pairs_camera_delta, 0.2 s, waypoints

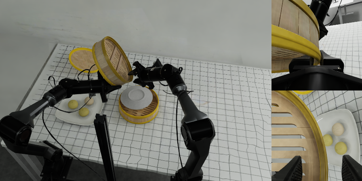R -11 -63 1131, -66 3 75, 52 73 44, 38. L -77 -23 1086, 93 -6 37, 20 91 -35, 12. Camera 1137, 0 -64 -77

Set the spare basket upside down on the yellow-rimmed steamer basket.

R: position x=-6 y=+1 z=+7 rotation rx=-0.3 ry=+0.1 rz=-0.2 grip=-6 | L: position x=+0 y=+0 z=+0 grip=-12
